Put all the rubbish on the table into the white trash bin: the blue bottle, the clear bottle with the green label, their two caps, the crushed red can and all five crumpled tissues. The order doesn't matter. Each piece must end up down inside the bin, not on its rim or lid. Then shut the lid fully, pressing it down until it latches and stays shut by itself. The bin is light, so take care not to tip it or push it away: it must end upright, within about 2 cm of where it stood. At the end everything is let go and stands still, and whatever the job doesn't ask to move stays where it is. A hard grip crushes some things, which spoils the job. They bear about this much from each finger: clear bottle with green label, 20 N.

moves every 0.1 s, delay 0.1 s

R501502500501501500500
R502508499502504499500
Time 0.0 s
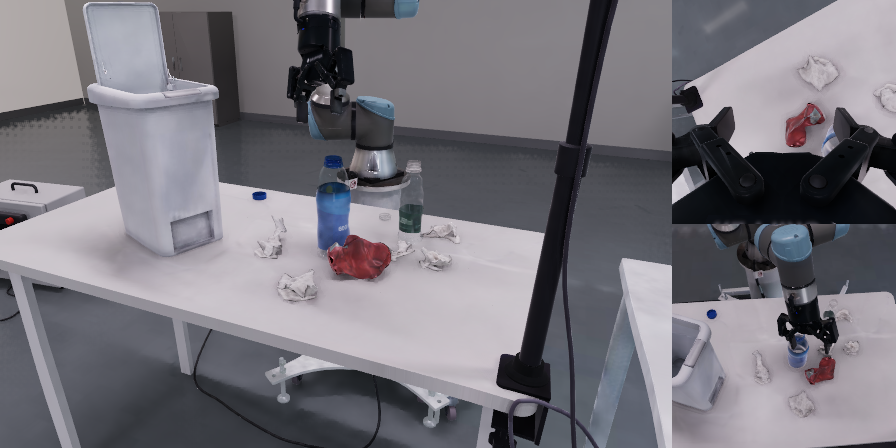C523 R492546463499590457567469433088

R505517497504508498500
R509528495507513497500
R512539493509518496500
R515549493512523496500
R518558493514527497500
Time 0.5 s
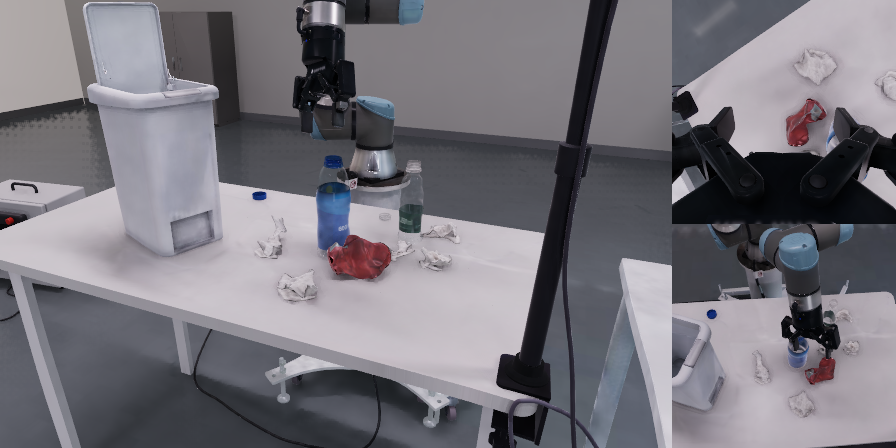C523 R494554462497593464558472423088

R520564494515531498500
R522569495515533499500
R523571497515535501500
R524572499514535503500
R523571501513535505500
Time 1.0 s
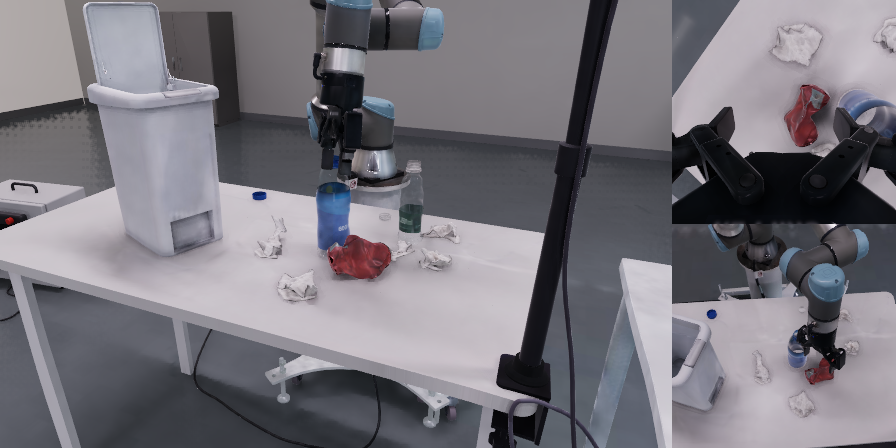C523 R500574460489598481529485405088

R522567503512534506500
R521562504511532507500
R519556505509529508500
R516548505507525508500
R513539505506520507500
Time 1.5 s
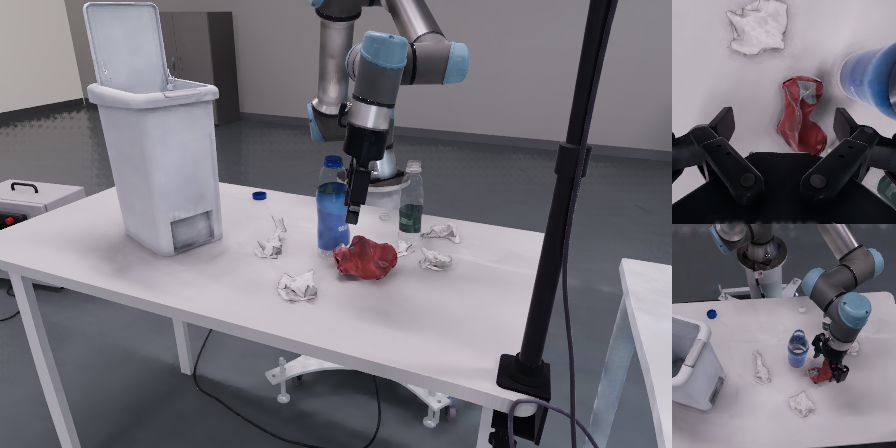C523 R507593461479598498496497400088

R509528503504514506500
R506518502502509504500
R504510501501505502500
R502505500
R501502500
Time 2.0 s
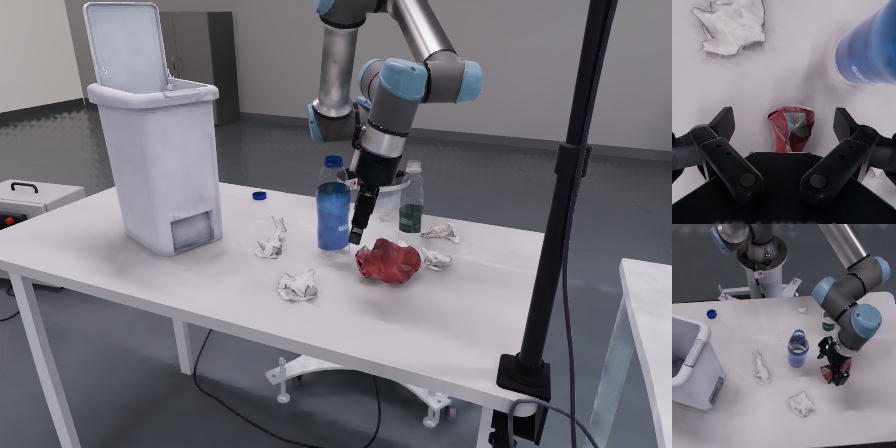C523 R509600462475597504484500401088

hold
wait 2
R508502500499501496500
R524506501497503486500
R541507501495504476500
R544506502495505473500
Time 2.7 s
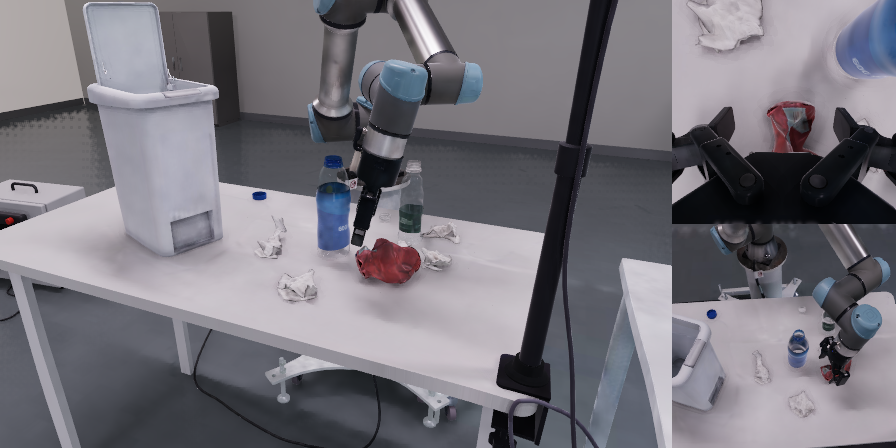C523 R512602462481598504483500402088

R535502501496504478500
R523500501497502485500
R512499500498501492500
R506498500499500496500
R502498500
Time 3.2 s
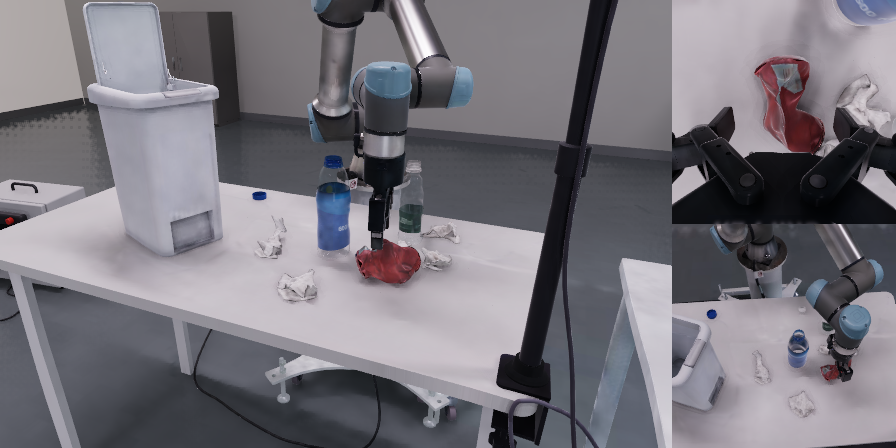C523 R521603463499600501479500402088

R501498500
R500498500
hold
hold
hold
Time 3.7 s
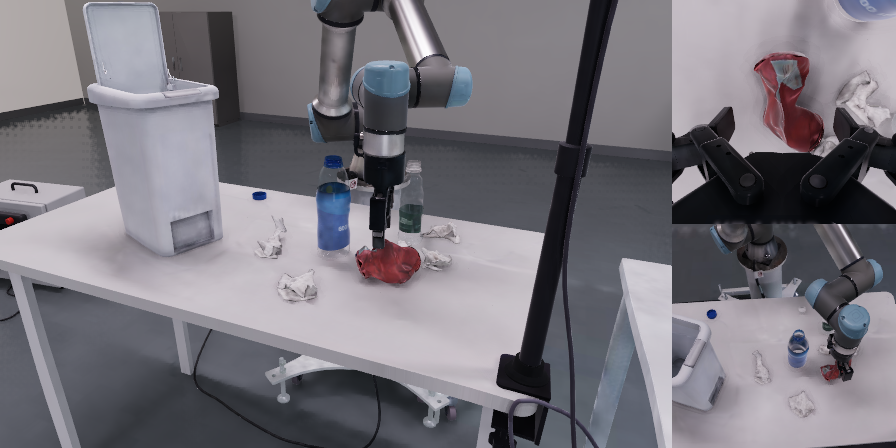C523 R521602463500600500480500402088

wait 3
R500506500
R500512500
R500518500
R500524500
R500526500
R500527501
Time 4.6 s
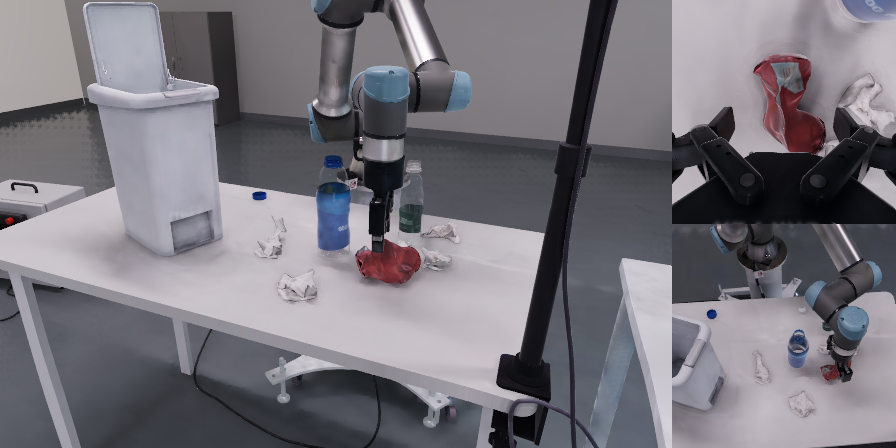C523 R521606463500600500480500402088

R500527501
R500523501
R500519500
R500514500
R500511500500501500460
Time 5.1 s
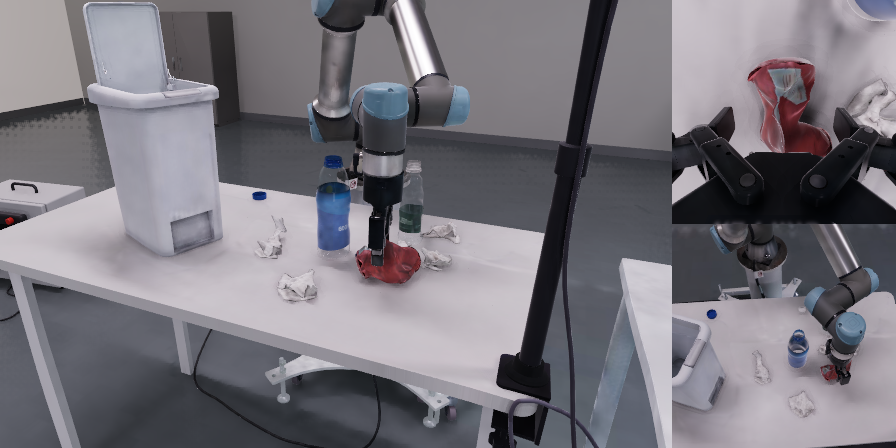C523 R521612463500600500480500402088

R500508500500500500460
R500506500500500500460
R500504500
R500503501500500500460
R500503501500500500460
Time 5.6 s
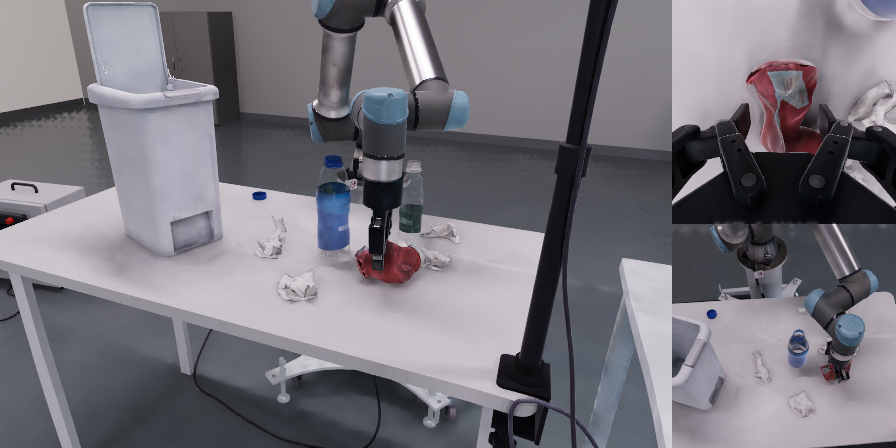C523 R521613463499600500480500402049

R500503501500500500465
R500502500500500500467
R500501500500500500474
R500501500500500500478
R500501501501500500479
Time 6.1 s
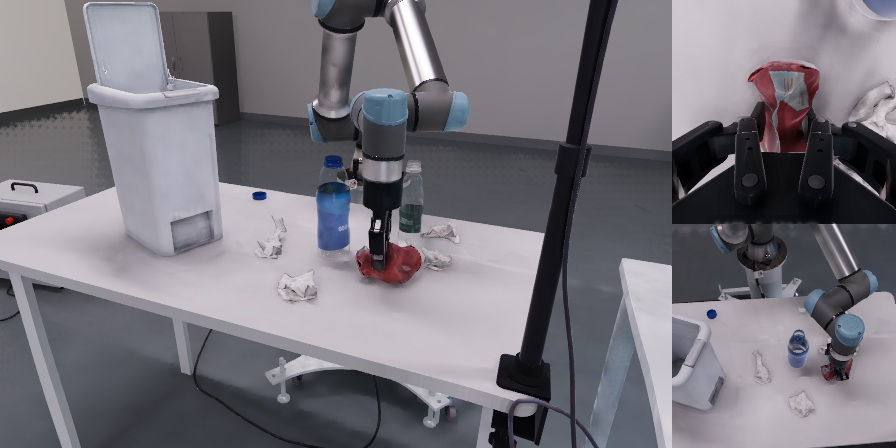C523 R521614463500600499480499402036

R500501501501500500479
R500494501
R499487501
R490474500
R480461498500498500490
R467444497499494501490
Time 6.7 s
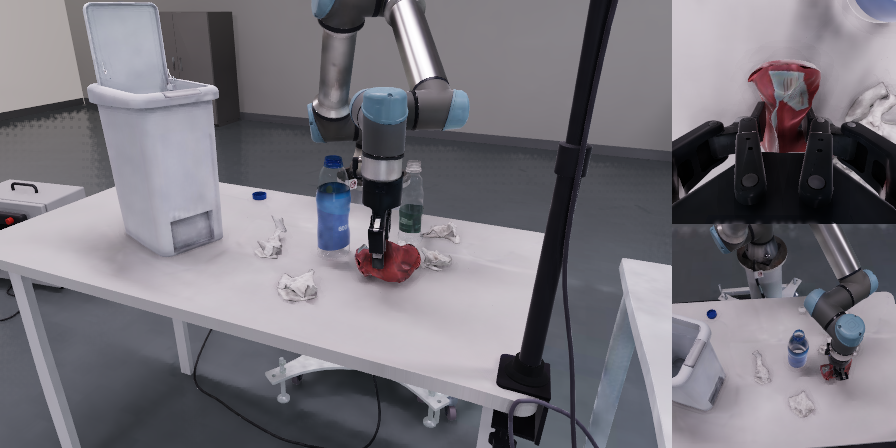C523 R520611463499600501480501402035

R457433497498489502490
R449426500498486503490
R459440500498488502490
R457438502499487503490
R454437505499486503490
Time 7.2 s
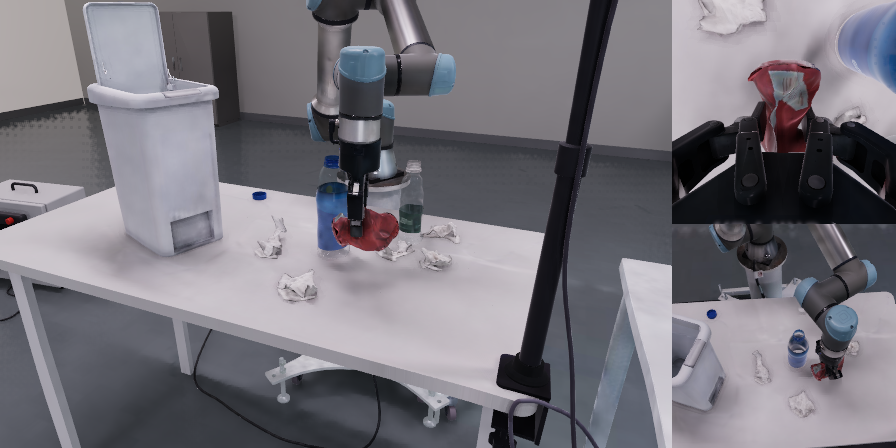C523 R507593462497600499491499400035

R449431508499484503490
R458444507499487503490
R455442510499487503490
R453440513498486503490
R447435517498484503490
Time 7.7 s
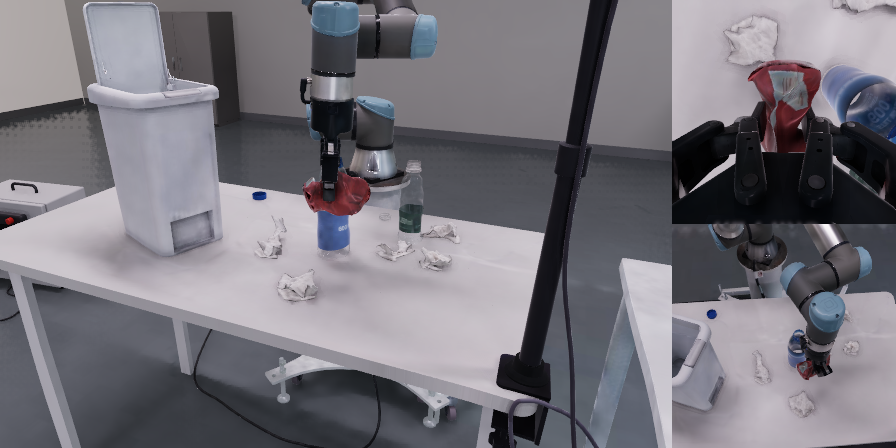C523 R494577465494600498505499400035

R442430521498483504490
R454444517499487503490
R452444520499486503490
R450443523499486503490
R445440528498484503490
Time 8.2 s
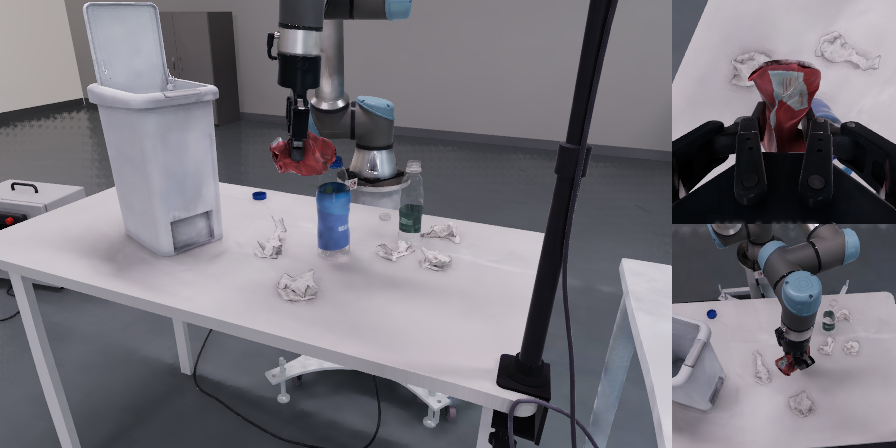C523 R478559470492600496521498402035

R440436533498483504490
R453449527498487503490
R452450530499486503490
R451449533499486503490
R445446539499484504490
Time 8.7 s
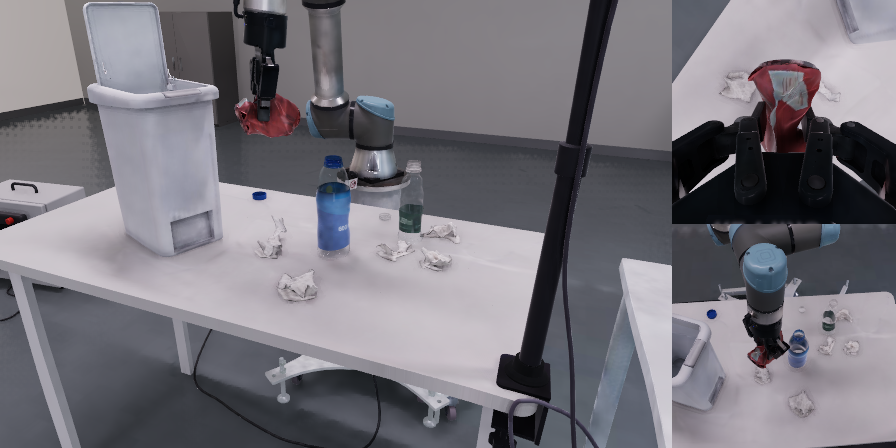C523 R463544478489599493536498407035

R441443544498483504490
R454455535499487503490
R453455538499486503490
R451455540499486503490
R446451545498484504490
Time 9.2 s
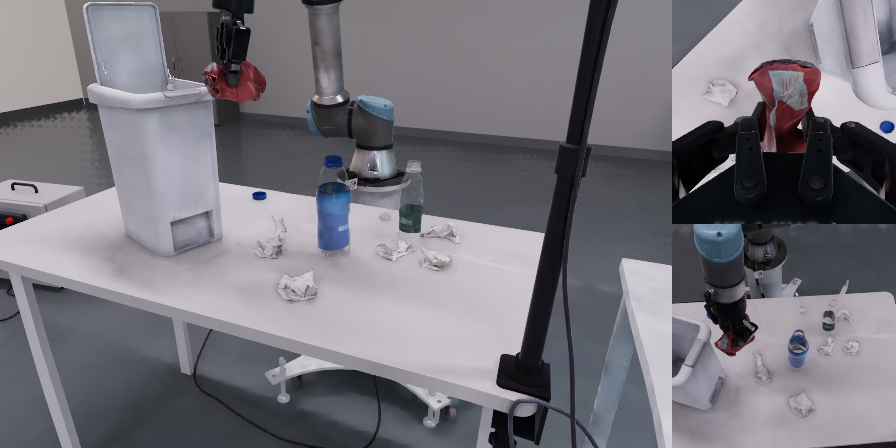C523 R447530489487599491550498413035

R441448549498483504490
R454458539498487503490
R453457541499486503490
R452456542499486503490
R447452547499484503490
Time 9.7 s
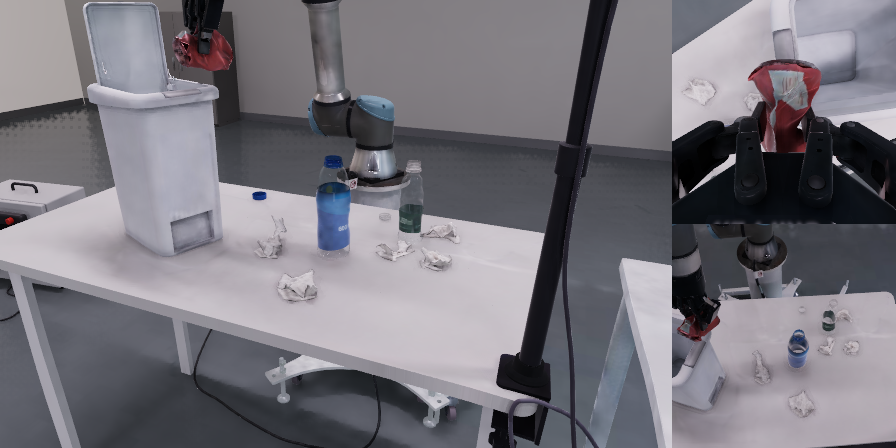C523 R431518501486598488563499422035

R442448551498483504490
R455459540499487503490
R460465535499488503490
R466470530499490502490
R475478522499492502490
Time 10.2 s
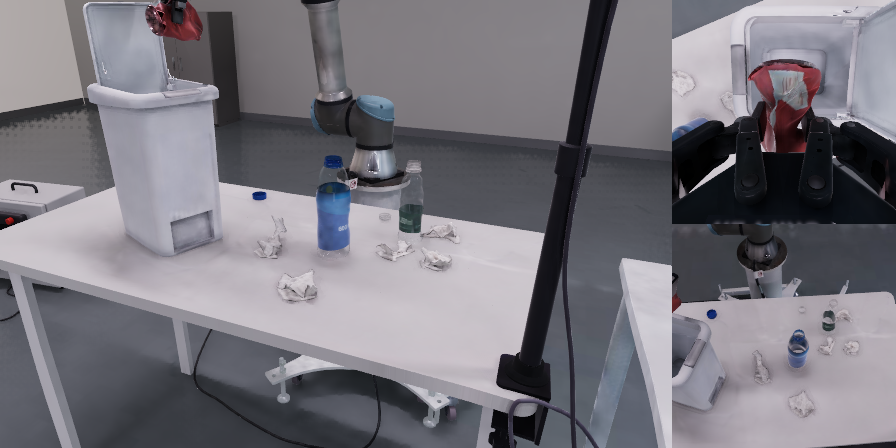C523 R417505514485598484574501432034

R484484515499495501490
R491490509500497501490
R496494505
R498496503
R499497502
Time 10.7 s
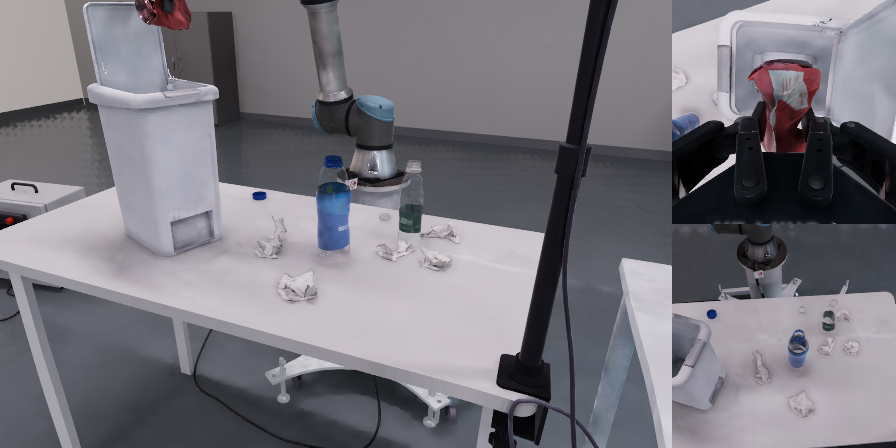C523 R412502517485597483577501436034

R500498501
hold
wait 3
R498511495500500499490
R491541484501499497490
R483585471502498494490
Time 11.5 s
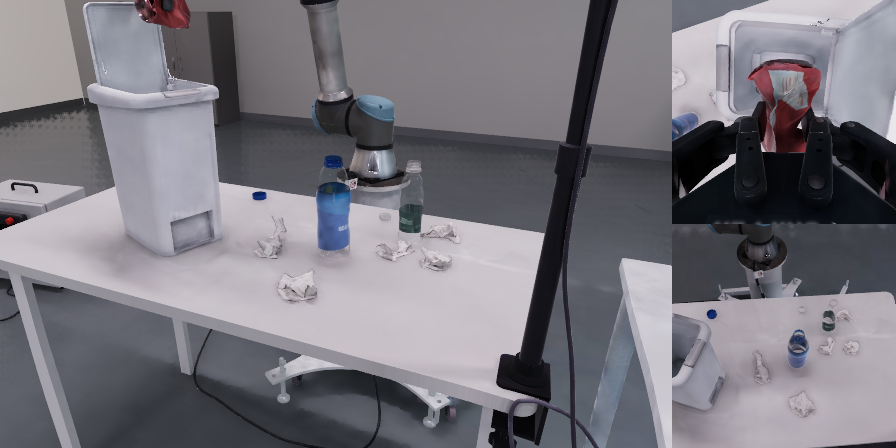C523 R412502517485597483577501436034

R477634462503496491490
R480619469503497492490
R482648472503496491490
R489612482502497493490
R492636487503496492490
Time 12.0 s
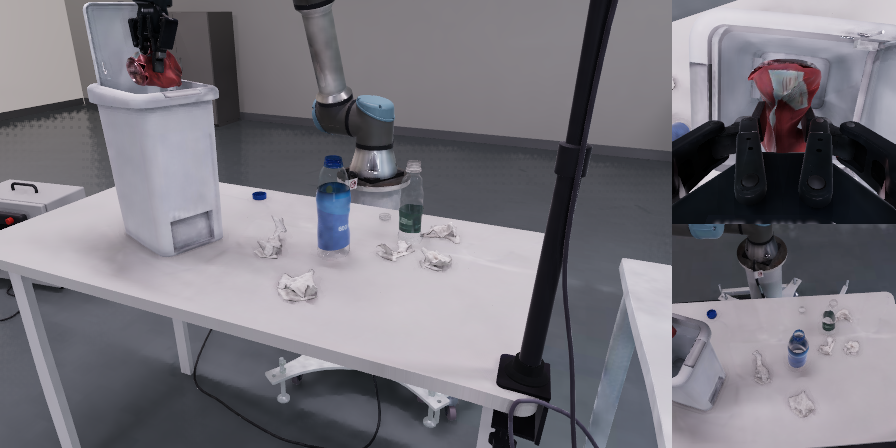C523 R406538507493599486579497438034

R496604493502497493490
R500622498502497492490
R504623504502497492490
R505609507502497493490
R505580507501498495490
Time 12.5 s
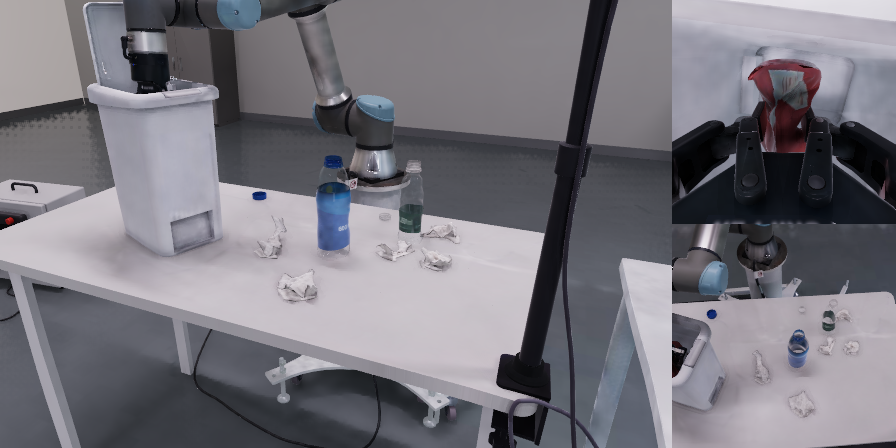C523 R406573506501599488580492441034

R504550506501499497490
R502528504
R501514502
R501507501
R500504501
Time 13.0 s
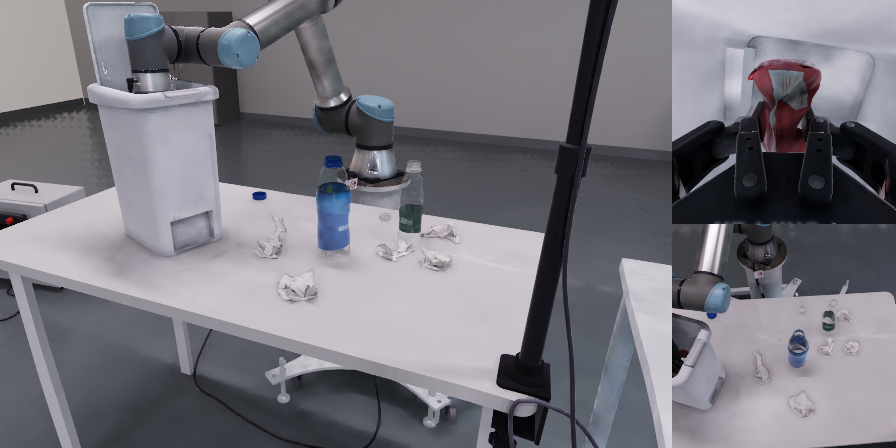C523 R407585507503599489580491441034

R500502501
hold
hold
hold
hold
R500499499500500500528
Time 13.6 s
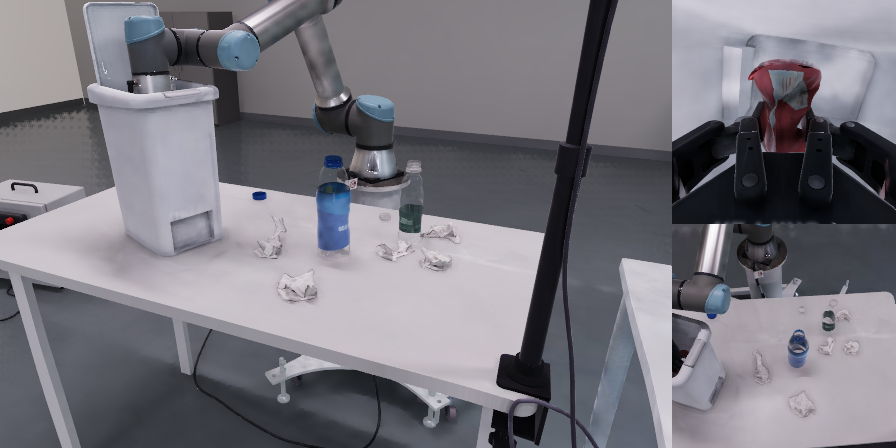C523 R407586507504599489580490441034

R500498499500500500528
R500498499500500500528
R500497499500500500528
R499487498500500501524
R498477497499500501510
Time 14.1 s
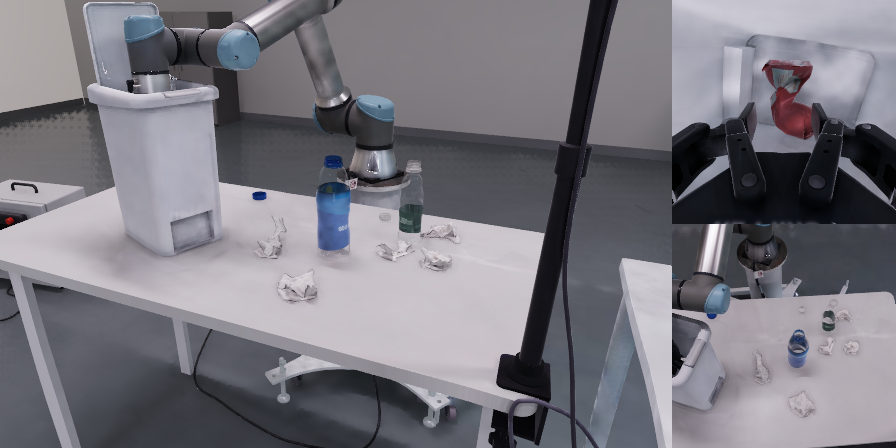C523 R406585507504599489580490441062

R497454495499501503500
R496433494498501504500
R496418495498502505500
R497408497498502506500
R499427499499502505500
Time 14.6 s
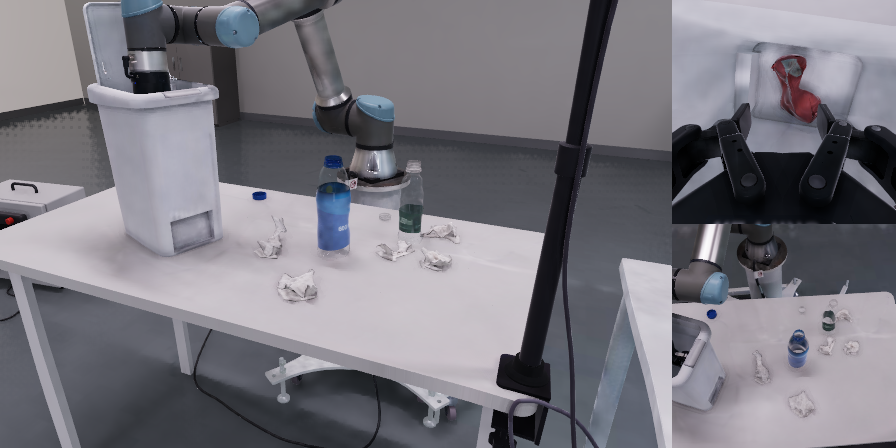C523 R405569506501599488580492441062

R501424501499502505500
R503422502499502504500
R514418494500497503526
R525415487500493502526
R523435487501493501526
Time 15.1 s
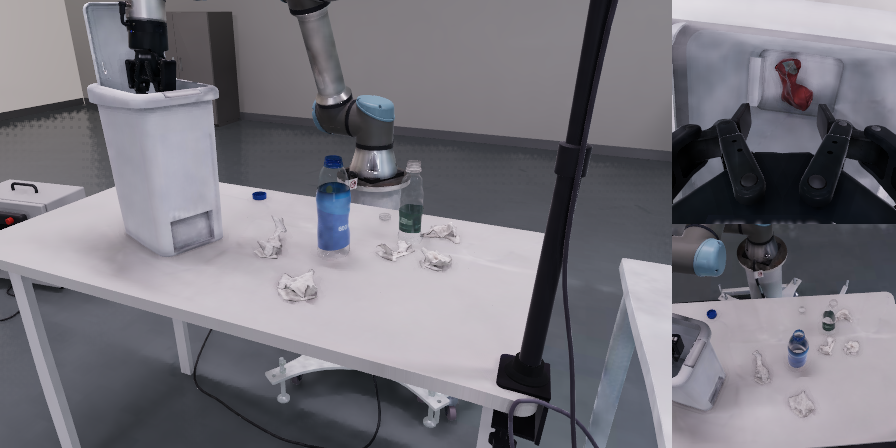C523 R407545505496599487580495440062

R534441478501490501526
R543446471502488501515
R553447463502485501500
R560447457503484500500
R548461465503487500500
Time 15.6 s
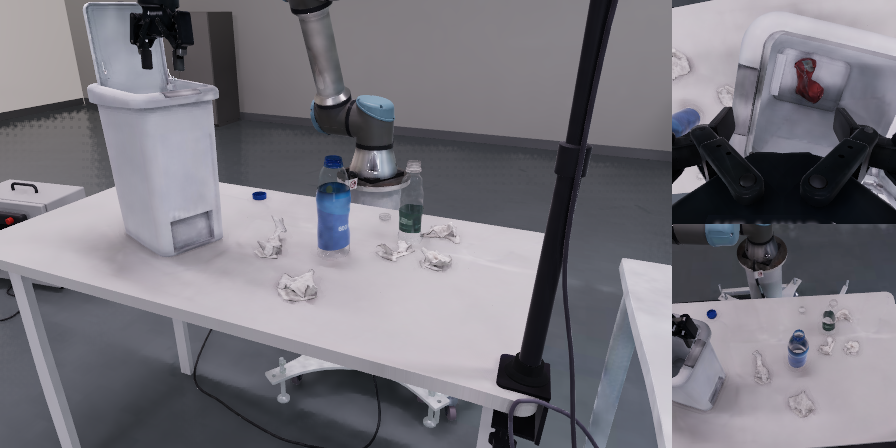C523 R419528497497599488587497450088

R543466469502489500500
R538471473502490500500
R528479480501493500500
R519486486501495500500
R511493492501497500500
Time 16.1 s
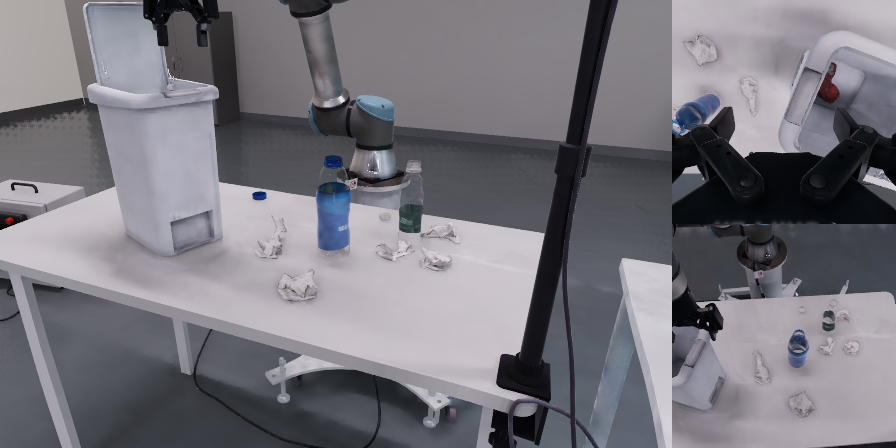C523 R431518488498600490592497460088

R505497496
R502499498
hold
hold
hold
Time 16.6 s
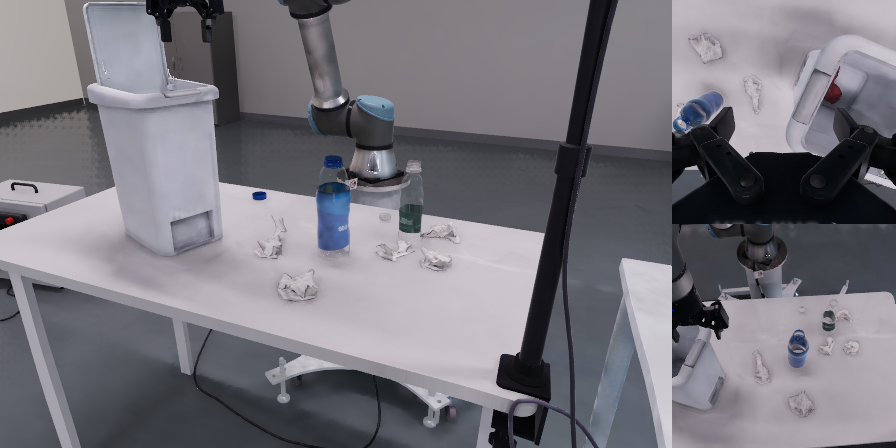C523 R432517487499600491592498461088

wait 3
R502507494500499500500
R509528479500496500500
R520558457501491500500
R535595435502486500500
R532584443502487500500
R546611433503484500500
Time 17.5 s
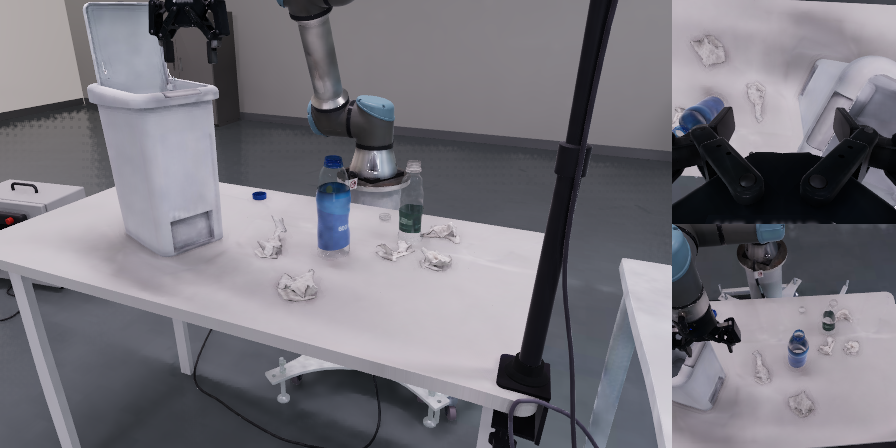C523 R437532476499600492595498468088

R537585451503488500500
R553612444504484500500
R542587459503487500500
R559615455503483500500
R547589467502487500500
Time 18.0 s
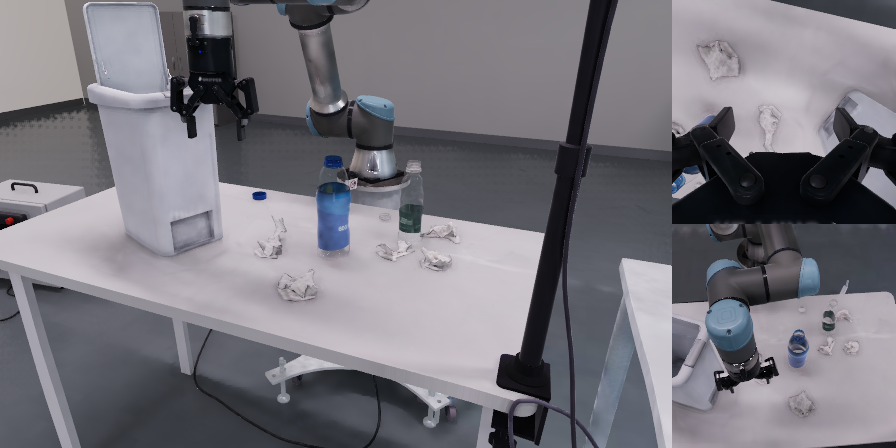C523 R450561460500600495599499483088

R562613467503484500500
R548586477502488500500
R560604479503485500500
R566610485503484501500
R554589490503487501500
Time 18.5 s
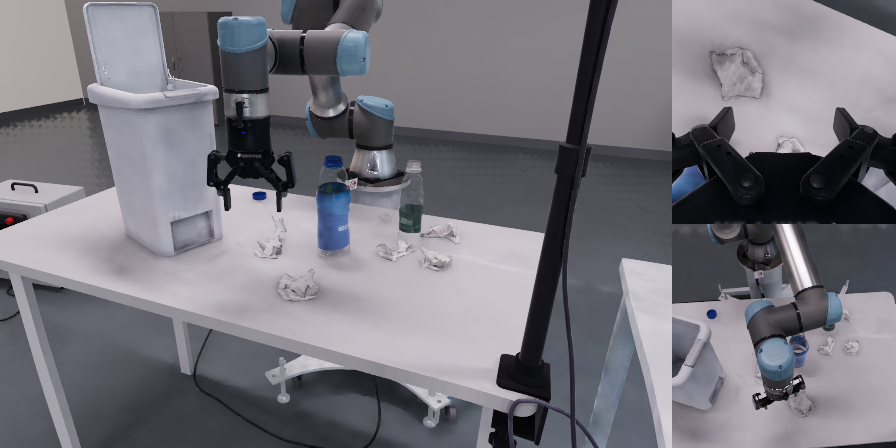C523 R467591452501600497600499498088

R552584495503487501500
R540565499502490500500
R528545500502493500500
R518529501501496500500
R510516501
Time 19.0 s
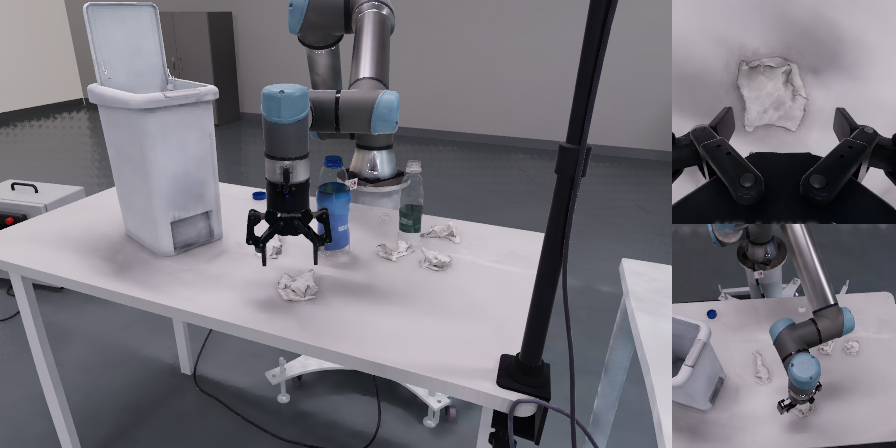C523 R480612451500600500600500509088

R505508501
R502504500
R501502500
hold
hold
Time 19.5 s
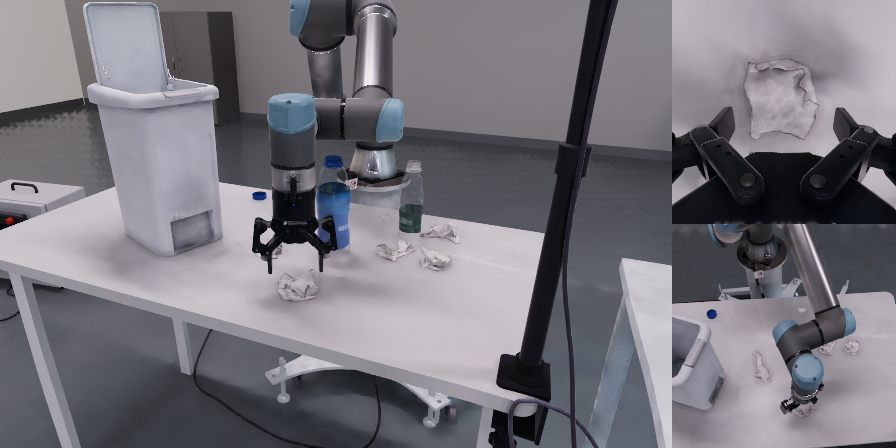C523 R481614451500600500600500510088

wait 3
R499505500
R499511500
R500517500
R500521500
R500522500
R500518500
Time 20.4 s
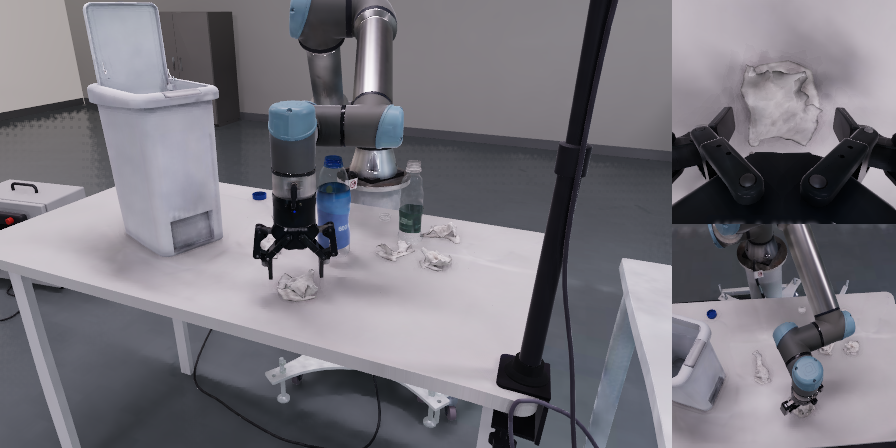C523 R481618451500600500600500510088

R500514500
R500509500
R499505500
R499503500500500500474
R499502500500500500474
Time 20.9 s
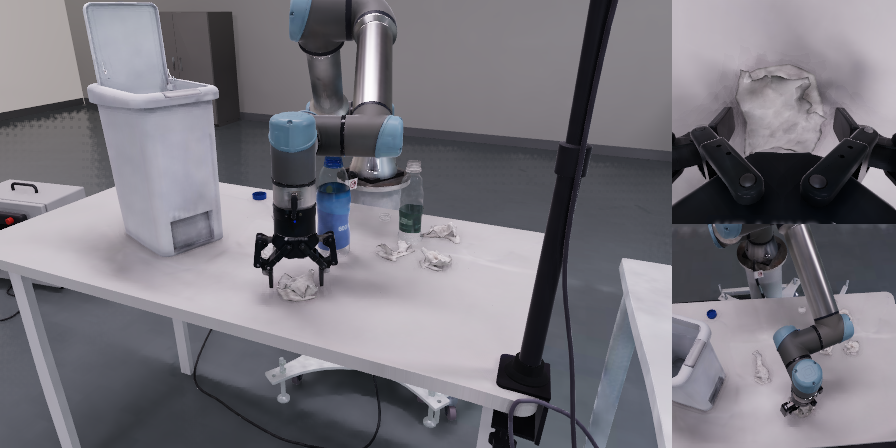C523 R481622451500600500600500510088

R500502501500500500474
hold
R500501501500500500485
R500500501500500500493
R500493501500500500493
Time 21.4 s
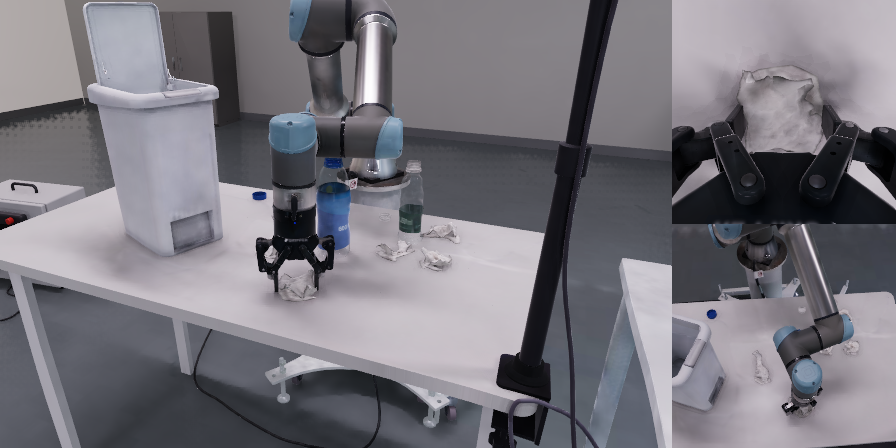C523 R481622451500600500600500510069

R500486501500500500493
R499469501
R499453501500502500490
R496433502499506500490
R493419504499510499490
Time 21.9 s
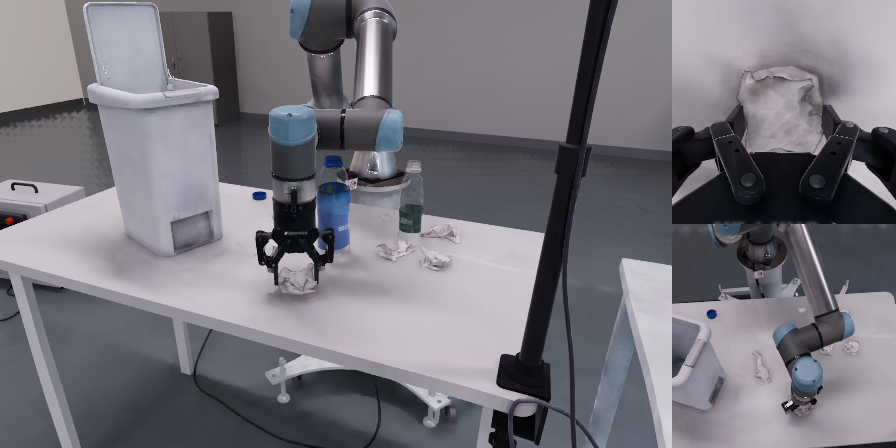C523 R481616451500600501600500509069

R489410509499513499490
R491428508499510499490
R489425511499511499490
R485424515499512500490
R480418519499514500490
